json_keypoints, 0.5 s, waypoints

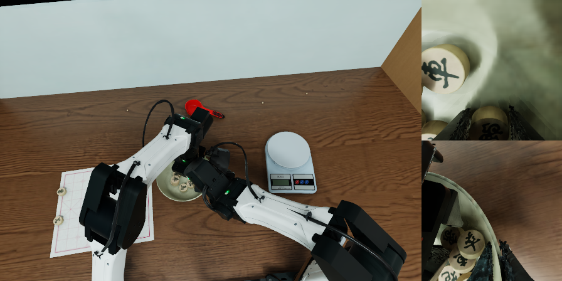R 321 -28 100, 66 9 -75, -14 -96 -23, 8. L 352 34 61, 1 5 -100, 88 -48 -2, 25. Camera 23 -15 813, 50 -3 -87, -10 -99 -2
{"right": {"points": [241.6, -38.6, 189.2, 322.8, -14.9, 103.0, 319.0, -41.5, 96.5]}, "left": {"points": [351.2, 28.4, 180.8, 371.5, 23.1, 60.5, 332.5, 44.6, 61.2]}}

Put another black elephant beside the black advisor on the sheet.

{"right": {"points": [242.2, -38.0, 189.8, 323.4, -17.6, 103.2, 320.6, -36.8, 98.4]}, "left": {"points": [347.7, 32.6, 258.7, 371.4, 25.1, 139.4, 334.7, 45.8, 138.3]}}
